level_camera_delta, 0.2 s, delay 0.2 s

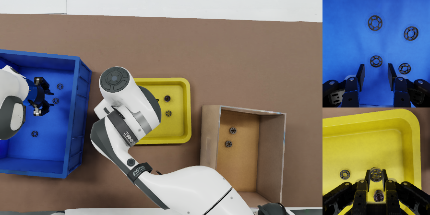R -91 806 37, -1 98 -19, -100 1 10, 25. L -397 814 94, 0 100 -1, -3 1 100, 40. Camera 862, 4 100 8, 100 -4 0

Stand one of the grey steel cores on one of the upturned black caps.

R505495508500502501475 L500500500500500500499
